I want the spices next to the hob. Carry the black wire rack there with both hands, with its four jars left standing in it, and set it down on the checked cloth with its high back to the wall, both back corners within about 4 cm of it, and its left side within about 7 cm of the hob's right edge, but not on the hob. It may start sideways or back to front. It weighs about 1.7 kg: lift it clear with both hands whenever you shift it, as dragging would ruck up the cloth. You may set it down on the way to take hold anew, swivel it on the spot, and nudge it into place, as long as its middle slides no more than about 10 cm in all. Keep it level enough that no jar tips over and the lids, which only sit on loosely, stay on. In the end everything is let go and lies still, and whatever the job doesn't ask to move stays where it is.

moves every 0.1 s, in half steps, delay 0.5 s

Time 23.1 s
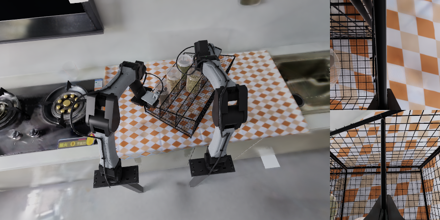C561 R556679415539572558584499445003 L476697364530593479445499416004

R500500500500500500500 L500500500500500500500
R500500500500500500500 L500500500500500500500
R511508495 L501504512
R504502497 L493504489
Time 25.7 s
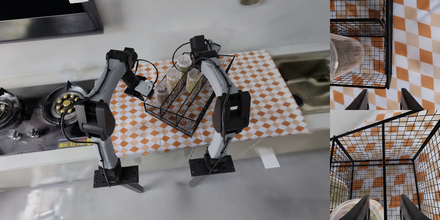C561 R551670408538573557584499445031 L473678366537592490450511414032

hold
hold
hold
hold
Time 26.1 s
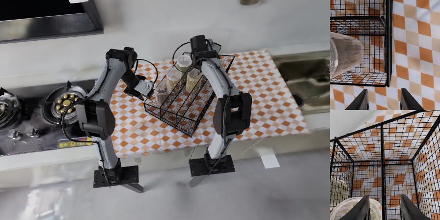C561 R551668407538572558584500445031 L473678366536593490449511414032

hold
R497506506 L503508504498500502500
R497512510 L505514509496500502500
R502526518 L509538507491502505500
R509542527498498500500 L510556501489504507500
R517558540 L515576494489504507500
R522570551 L520592488491504507500
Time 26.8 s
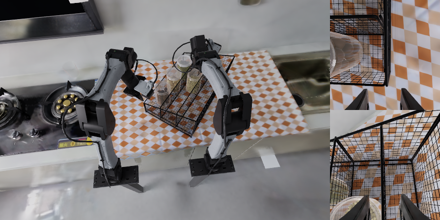C561 R551668407538572558584500445031 L472678366536593489449510414032

R525574557 L526596485493504505500
R521570559500494502500 L529592491
R510546548502492502500 L524560499
R502528534502492502500 L515534506
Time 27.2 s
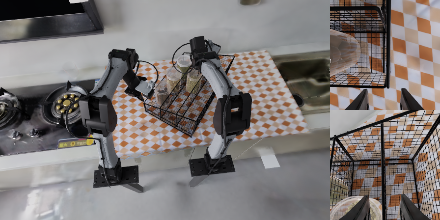C561 R551670407538572558584500445031 L472683368534593485449505414032

R497516524502494502500 L511514507
R496514520500494502500 L508510501
R498516518500494502500 L504510497
R498518516498494502500 L505510495
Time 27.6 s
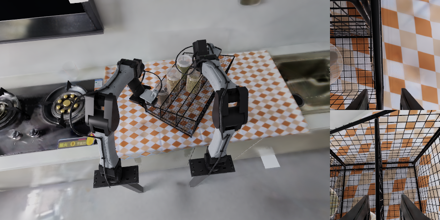C561 R556680413540572556583498444031 L475698364531593479446499416032

R498516514 L505506495
R499512508 L504504497
R499502506
R500494504
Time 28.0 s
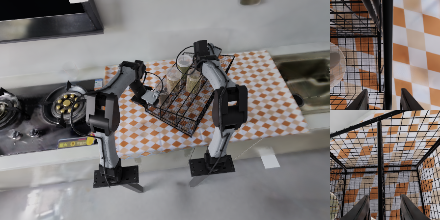C561 R556680414539571558583499445031 L476699366531593482446501416032

R502494502
R502494502
R500494502
R500494502
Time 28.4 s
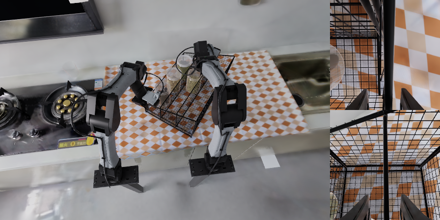C561 R555683416538573557585498447031 L477700365531593481447501415032

R500494502
R500494502
hold
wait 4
R500500498500500500469 L500498500500500500468
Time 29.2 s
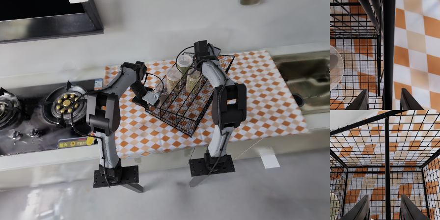C561 R555682416537572558585499447031 L477700365531593481447501415032

R500502498500500500469 L500498500500500500468
R500502498500500500487 L500498500500500500488
L502498502
L502498502
hold
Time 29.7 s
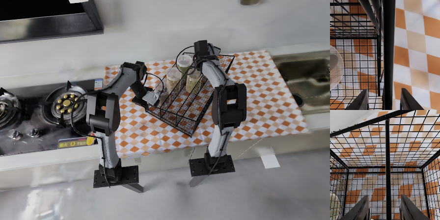C561 R555682416537572558585499447022 L477700365531593481447501415022

R502450514518502500498 L508484503503498494496
R504400531536506498498 L512468503505498491496
R508356535546506500498 L514448504505498489496
R511314540559508499498 L518428502506498487496
R509300539557508499498 L518410500508498487496
R508286537557506499498 L518394502508496487496
R497288542557502497498 L521402496510492487496
R489298543557498497498 L520414488508490487496
R468312549557488499498 L522428470506480485496
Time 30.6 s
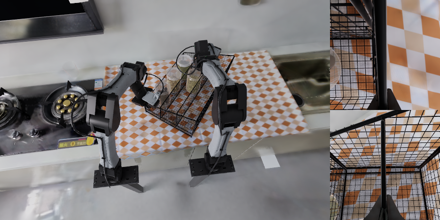C561 R556682416538572558584499446003 L476700365530593480446499416005

R451320553557480499498 L521436458506472485496
R422320561557468499498 L523442442504458484496
R401318569558458501498 L526444437506448485496
R382314575562450501498 L534448436508440485496
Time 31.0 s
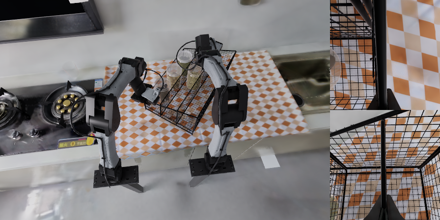C561 R556674418537571559585500447003 L477693365531593482447501415005

R368312575564444504498 L539452440510434485496
R358310572566442506498 L548456449510432483496
R351306571568440508498 L551458462512430483496
R345304566569440512498 L555460474514430482496
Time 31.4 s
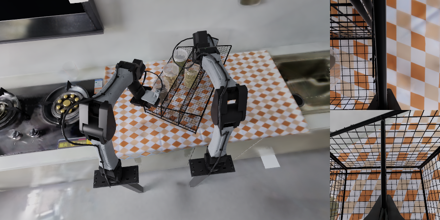C561 R549670420530571563591499458003 L477690358533593485458501409005

R342302560569438514498 L558462485516430482496
R339302551569438516498 L563462497517428480496
R336302545568438520498 L566462504517428480496
R336302537568438522498 L569466514517430480496
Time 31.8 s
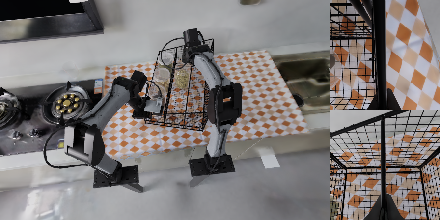C561 R531670423510573568599499487003 L480687342536593494487499401004

R335302529566436524498 L572470523517430480496
R346300522565442526498 L571464531517436480496
R357300517563448528498 L568458536519442478496
R381298518563458530498 L560462537518454480496
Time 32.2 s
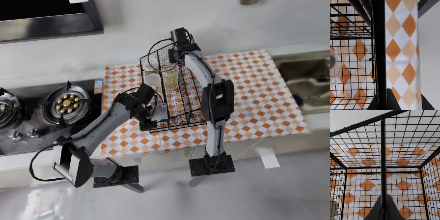C561 R510670425488573567598499519003 L487688333536593505518499402004

R401296522563464532498 L556466541517462480496
R428302526562476534498 L550470540517474480496
R446306528560484535498 L546474538517482480496
R462312532562490538498 L540482537518490480496
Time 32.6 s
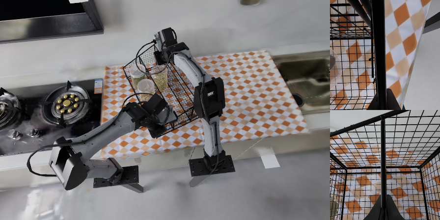C561 R489671424468573561588500547003 L494689330532593516546499411004

R469322537562494538498 L536494539518492480496
R469334539560494537498 L532504536516494482496
R467332538560494537498 L532502536516494482496
R467338538556496537498 L532498534516494484496
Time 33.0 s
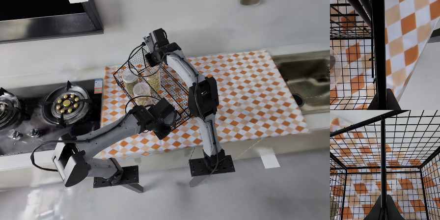C561 R478672423459572556580499560003 L497691330528593521559500420004

R469354537551496532498 L528498532516494486496
R476388529539496527498 L525496527511494489496
R483422524528496519498 L521494523509494493496
R495464511513498510498 L516496516506494497496
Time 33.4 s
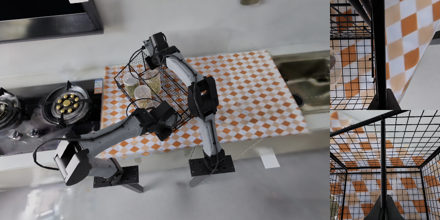C561 R477678422459573554579499561003 L498695330529593521561499421004

R504510498500498502498 L511506509502494500496
R504504498500498502534 L509500509502494500532
R504498498500498502534 L509496507502496500532
R504496498500500502523 L509494509502496498523
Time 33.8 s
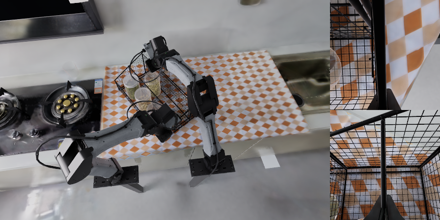C561 R477682422458573554579500562003 L498700330528594521561500421004

R502494498 L509490511
R500494498 L509488511
R500496498 L509488511
R500494498 L509490511
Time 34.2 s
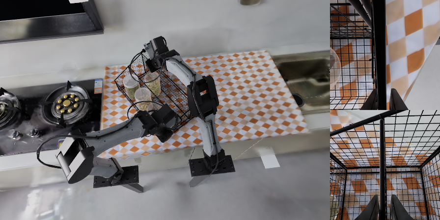C561 R477682423457573554579500562024 L499700330527594521562500422024

R500494498 L509490511
R500496498 L509490511
R500494498 L507492509
R502496498 L505496507
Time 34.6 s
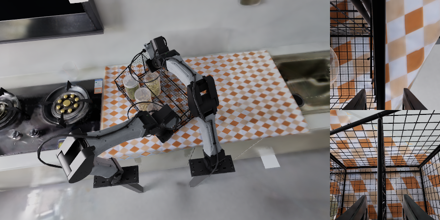C561 R477682423457573554579500562036 L498701330527594521563499422036

R502496498 L502500504
R502496498
R500492500
R500490500
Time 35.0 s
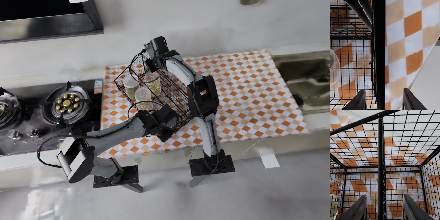C561 R477682423457573554579500562036 L499700330528594522563499422036

R500490500
R500490500
R500492500
R500494500
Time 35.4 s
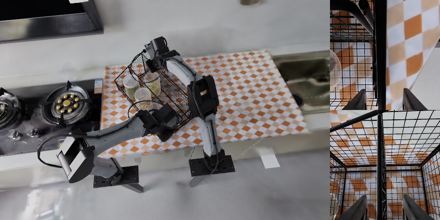C561 R477683422457573553578501562036 L500699331528593522563499423036

hold
hold
hold
hold
R498494496 L492494499
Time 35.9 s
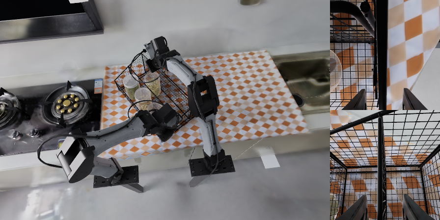C561 R477682422457572554578501562036 L500699331528593523563500423036

R499488492 L486488498
R508466483 L481466494
R517448472 L479442487
R525430463 L479414487
R529420459 L478400485
R529424459492502499500 L475404487498502500500
R529426461490502501500 L473410487496502502500
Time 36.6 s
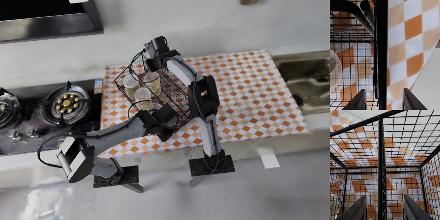C561 R477681422456572554578501562036 L499699331528593522563500423036

R528442447478512512500 L482410512499506492500
R532458431465522520500 L492406535504510480500
R542476418453536525500 L484406571521514476500
R551492411443544525500 L477406590537518476500
